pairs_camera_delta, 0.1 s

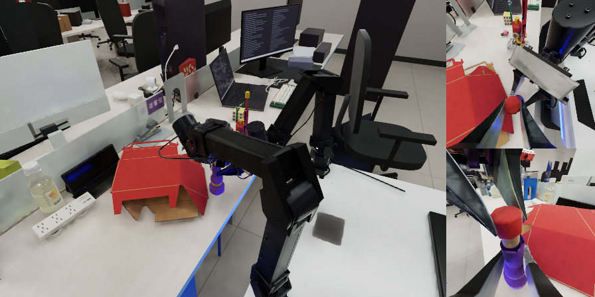R -20 74 853, -83 48 -30, -53 -50 69, 29. L -20 25 812, 23 13 97, 95 20 -25, 23. Camera 688, 0 -81 -59

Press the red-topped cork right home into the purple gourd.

R: rotation rx=-0.1 ry=+0.0 rz=+0.0 grip=-29 | L: position x=-2 y=+2 z=+2 rotation rx=-0.2 ry=-0.7 rz=+0.3 grip=-23
